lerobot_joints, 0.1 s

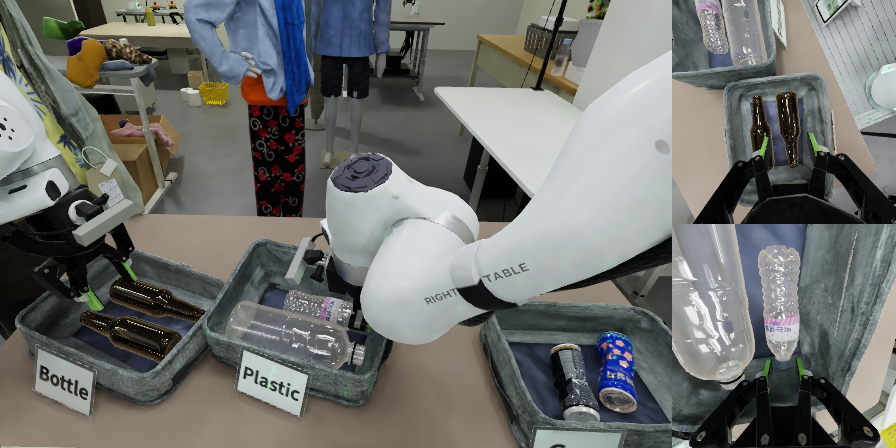R joints 34 4 12 -131 -26 141 -8, 426 -60 56, 27 -8 -96, 92 -27 28, 42. L joints 12 -19 -7 -143 -21 115 126, 396 351 132, -12 -33 -94, -94 35 0, 62. Camera -46 7 580, 82 -1 -57, 0 -100 2
{"right_j1.pos": 34.5, "right_j2.pos": 4.3, "right_j3.pos": 11.5, "right_j4.pos": -131.3, "right_j5.pos": -25.5, "right_j6.pos": 140.7, "right_j7.pos": -7.9, "right_grip.pos": 48, "left_j1.pos": 11.9, "left_j2.pos": -19.4, "left_j3.pos": -7.0, "left_j4.pos": -142.5, "left_j5.pos": -21.5, "left_j6.pos": 115.0, "left_j7.pos": 126.0, "left_grip.pos": 70}

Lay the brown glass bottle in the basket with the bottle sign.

{"right_j1.pos": 34.8, "right_j2.pos": 0.8, "right_j3.pos": 12.2, "right_j4.pos": -130.8, "right_j5.pos": -22.3, "right_j6.pos": 136.9, "right_j7.pos": -10.3, "right_grip.pos": 47, "left_j1.pos": 12.0, "left_j2.pos": -19.7, "left_j3.pos": -6.9, "left_j4.pos": -141.5, "left_j5.pos": -21.0, "left_j6.pos": 113.4, "left_j7.pos": 125.5, "left_grip.pos": 71}
